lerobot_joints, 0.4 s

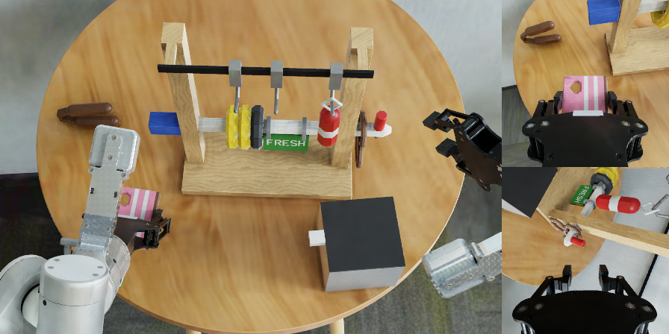R joints 68 65 -85 -104 -24 1 20, 532 -182 191, 67 47 -57, 36 47 81, 32. L joints -11 25 28 -102 -46 52 36, 492 176 61, 66 -1 -75, -12 -99 -9, 60. Camera 150 3 877, 45 3 -89, 2 -100 -2
{"right_j1.pos": 68.1, "right_j2.pos": 65.0, "right_j3.pos": -85.0, "right_j4.pos": -104.0, "right_j5.pos": -23.7, "right_j6.pos": 1.2, "right_j7.pos": 20.2, "right_grip.pos": 46, "left_j1.pos": -10.8, "left_j2.pos": 24.8, "left_j3.pos": 28.1, "left_j4.pos": -101.9, "left_j5.pos": -46.0, "left_j6.pos": 52.2, "left_j7.pos": 35.8, "left_grip.pos": 86}

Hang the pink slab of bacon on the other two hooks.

{"right_j1.pos": 68.1, "right_j2.pos": 65.0, "right_j3.pos": -85.0, "right_j4.pos": -104.0, "right_j5.pos": -23.7, "right_j6.pos": 1.2, "right_j7.pos": 20.2, "right_grip.pos": 46, "left_j1.pos": -24.1, "left_j2.pos": 46.2, "left_j3.pos": 53.5, "left_j4.pos": -110.4, "left_j5.pos": -23.7, "left_j6.pos": 39.4, "left_j7.pos": 14.5, "left_grip.pos": 70}
